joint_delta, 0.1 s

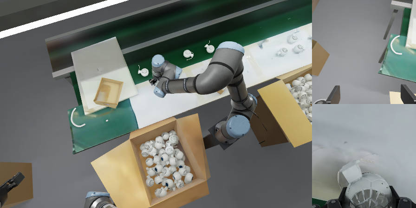R joints -63 -124 -108 -37 90 -155, 574 -333 59, 0 0 -100, -2 100 0, 63. L joints -44 -53 -110 -86 70 41, 372 537 544, 49 0 -87, 2 -100 1, 87. Camera 81 22 1379, 26 -18 -95, -57 -82 0

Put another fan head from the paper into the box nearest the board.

R609521477502500490459
